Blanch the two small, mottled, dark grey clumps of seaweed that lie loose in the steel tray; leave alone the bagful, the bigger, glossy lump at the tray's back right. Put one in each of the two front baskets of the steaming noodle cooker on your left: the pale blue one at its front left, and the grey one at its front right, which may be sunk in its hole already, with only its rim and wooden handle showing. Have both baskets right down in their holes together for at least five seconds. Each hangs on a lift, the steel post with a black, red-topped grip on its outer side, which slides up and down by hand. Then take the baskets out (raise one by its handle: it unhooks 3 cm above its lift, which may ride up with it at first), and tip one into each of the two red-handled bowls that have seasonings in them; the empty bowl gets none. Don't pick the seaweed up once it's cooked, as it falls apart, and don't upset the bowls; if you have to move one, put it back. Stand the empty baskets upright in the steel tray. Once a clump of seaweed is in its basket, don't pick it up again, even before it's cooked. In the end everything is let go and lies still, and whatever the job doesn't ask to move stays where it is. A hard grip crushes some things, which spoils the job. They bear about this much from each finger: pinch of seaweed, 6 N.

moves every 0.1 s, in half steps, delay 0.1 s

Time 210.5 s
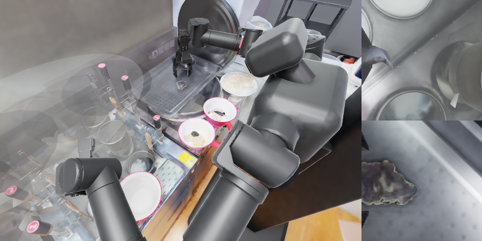C551 R501661469500600501401500487070e584599449 L418675313489594532597503525019e487607244

R501498504 L478572430476488499500
L487552452482490497500
L493524477492494499500
Re503486505 L501508494
Re503486505
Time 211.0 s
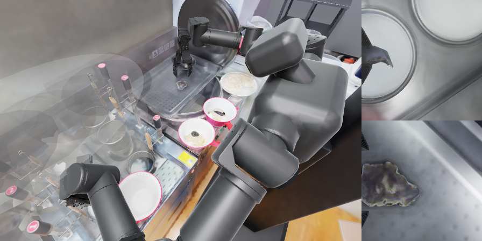C551 R501661470500600501401500487070e584597449 L413688299487598515594508533018e486609247

R503498505
hold
hold
hold
hold
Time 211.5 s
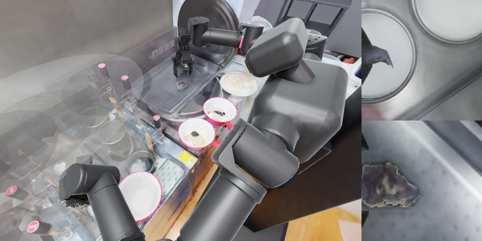C551 R501661470500600502401500487070e584596450 L413688299487598516594507533018e486609247

hold
hold
hold
R497528504500496500500 L499522496494498497500
R497558508500492500500 L497546490491496495500
R501572504500494498500 L499568492487496492500
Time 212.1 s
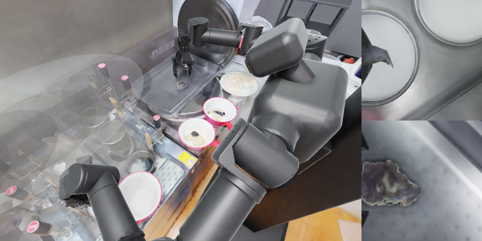C551 R500663471499600502401499485070e584596449 L413691298488598513594507533018e485610249

R504570499 L499576492485496492500
R505554497498500498495 L500576500489496492500
R505542497498500498495 L499572504491496493500
R502522500500500500495 L499562504491496495500
R502510498500498500495 L501554506493498495500
